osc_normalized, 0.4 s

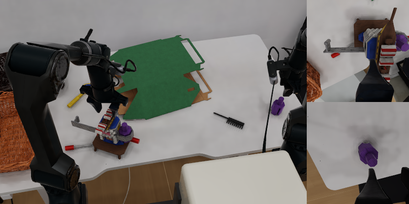R 285 -445 119, 6 -4 -100, 98 -19 6, 41. L 247 177 187, 0 0 -100, -51 -86 0, 46. Camera -399 157 989, 63 -12 -77, -19 -98 0

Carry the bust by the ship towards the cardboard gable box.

[0.000, 0.004, -0.002, -0.009, 0.004, -0.002, 0.16, 0.001, 0.001, 0.004, 0.000, 0.000, 0.000, 0.05]
